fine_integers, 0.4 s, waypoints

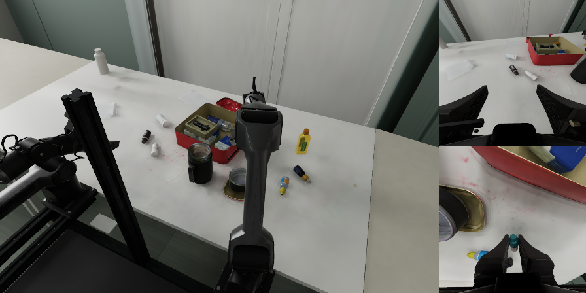R 405 -193 39, 5 -21 -98, 98 19 1, 18. L 166 281 126, 88 -6 -46, -10 -99 -5, 100. Camera -285 -358 703, 67 32 -67, 43 -90 0
40539,-19300,3915,18808,22851,-1920,1850,16559,28123,12593,26736,-1664,16198,9980

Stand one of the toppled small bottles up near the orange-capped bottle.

40517,-18985,5326,18719,22923,-1773,0,16559,28119,12596,26734,-1665,16198,9980
